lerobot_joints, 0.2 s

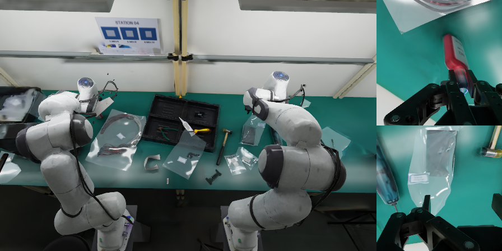R joints 1 0 -12 -127 1 132 -2, 541 -430 224, 8 -2 -100, 18 98 0, 83. L joints 18 26 0 -114 28 153 -62, 636 555 110, 20 28 -94, -82 57 0, 19. Camera -99 -24 1189, 50 -2 -87, 0 -100 2
{"right_j1.pos": 1.4, "right_j2.pos": 0.3, "right_j3.pos": -12.0, "right_j4.pos": -127.1, "right_j5.pos": 0.7, "right_j6.pos": 132.5, "right_j7.pos": -1.9, "right_grip.pos": 94, "left_j1.pos": 18.2, "left_j2.pos": 25.7, "left_j3.pos": -0.5, "left_j4.pos": -113.7, "left_j5.pos": 27.6, "left_j6.pos": 152.6, "left_j7.pos": -61.6, "left_grip.pos": 22}

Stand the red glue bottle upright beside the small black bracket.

{"right_j1.pos": 1.4, "right_j2.pos": 0.3, "right_j3.pos": -12.0, "right_j4.pos": -127.1, "right_j5.pos": 0.7, "right_j6.pos": 132.5, "right_j7.pos": -1.9, "right_grip.pos": 94, "left_j1.pos": 19.1, "left_j2.pos": 21.8, "left_j3.pos": -1.9, "left_j4.pos": -113.6, "left_j5.pos": 25.4, "left_j6.pos": 148.8, "left_j7.pos": -59.2, "left_grip.pos": 0}
